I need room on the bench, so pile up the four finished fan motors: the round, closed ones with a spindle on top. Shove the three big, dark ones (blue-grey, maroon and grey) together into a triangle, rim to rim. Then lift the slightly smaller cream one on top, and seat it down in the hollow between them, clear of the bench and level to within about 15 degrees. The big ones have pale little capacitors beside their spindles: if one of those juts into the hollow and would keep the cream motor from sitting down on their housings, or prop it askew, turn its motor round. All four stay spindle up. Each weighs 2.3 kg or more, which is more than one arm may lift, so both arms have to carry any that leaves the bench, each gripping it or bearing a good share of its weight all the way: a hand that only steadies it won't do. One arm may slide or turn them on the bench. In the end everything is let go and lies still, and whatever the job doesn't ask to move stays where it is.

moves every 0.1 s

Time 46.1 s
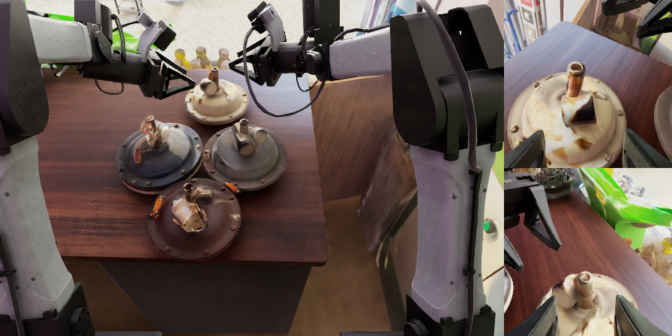C551 R491600402411529536538502592038 L467608398581545536547486413051

L499504498
L498502499
hold
hold
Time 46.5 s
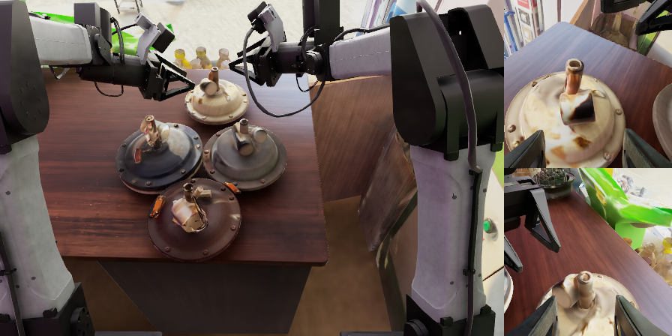C551 R491600402411529536538502592038 L467608398582544536546485412051

hold
R482506506 L509511504
R465513512 L519522509
R458519516 L527528511
R462518519 L532532507494499501500
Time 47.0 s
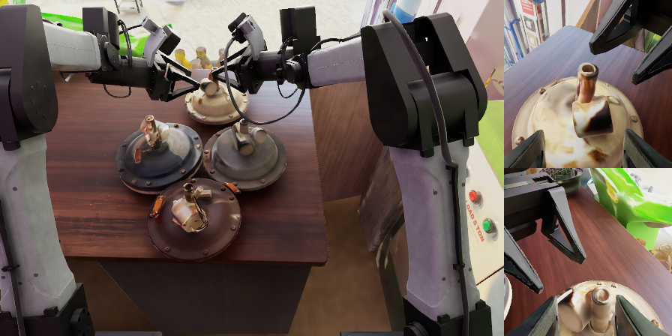C551 R480607403410530532535503594038 L470612402583542538545490411051

R478512519501504500500 L529527503493499501500
R487512516501504500500 L521521502494498501500
R492512511500503500500 L512515501495497501500
R498506511502503500500 L508511500496497501500
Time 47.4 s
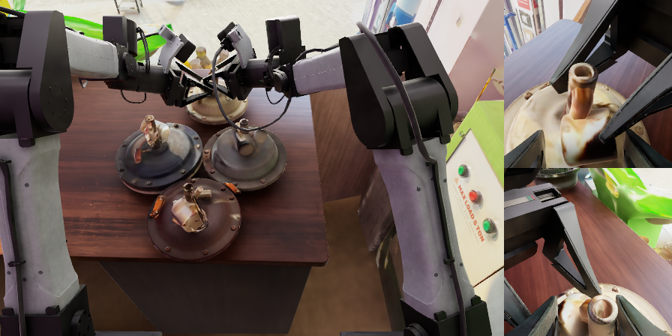C551 R476612405410530533536503593038 L475617404582543537546488412051

R499501510502503500500 L508507498496499500500
R499502509501503499500 L508507497496499500500
R500502508500503499500 L508507497497499500500
R500502508500503499500 L508507496497500501500
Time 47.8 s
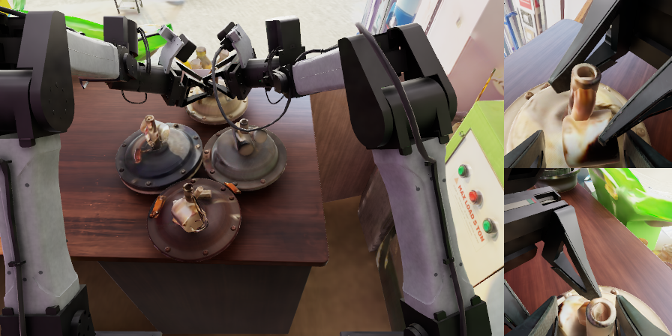C551 R476612406410529534536503593038 L476617404582543537547487412051

R500502508500503499500 L507506496
R500502508500503499500 L504504498
R500502507 L501503499
R500502505 L499503499
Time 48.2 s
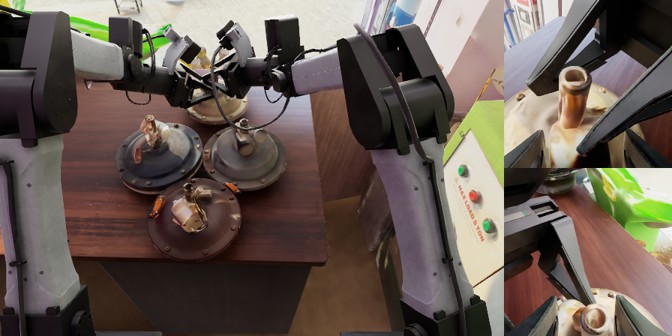C551 R475612407411529534536502593038 L477618404582544537546487412051

R501502503 L499503499
R501503502 L499502499
R501503502
R501502501
